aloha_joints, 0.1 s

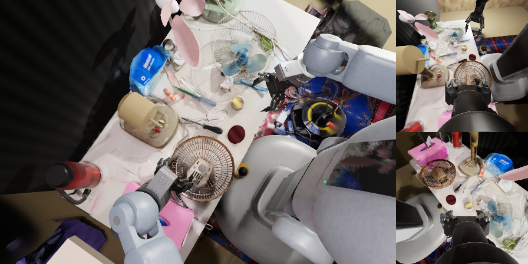R joints -89 70 31 106 -31 -29 -53, 252 -211 125, 25 32 -91, 79 -62 0, 90. L joints 49 -48 6 -96 16 17 68, 334 120 186, -4 -47 -88, -100 9 -1, 74. Camera 274 124 1071, 9 -14 -99, -84 -55 0
[0.860, -0.836, 0.103, -1.677, 0.283, 0.305, 1.183, 0.71, -1.560, 1.214, 0.539, 1.848, -0.540, -0.498, -0.932, 0.87]

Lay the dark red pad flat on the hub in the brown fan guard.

[0.870, -0.793, 0.072, -1.665, 0.256, 0.269, 1.194, 0.72, -1.525, 1.243, 0.481, 1.836, -0.624, -0.526, -0.955, 0.86]
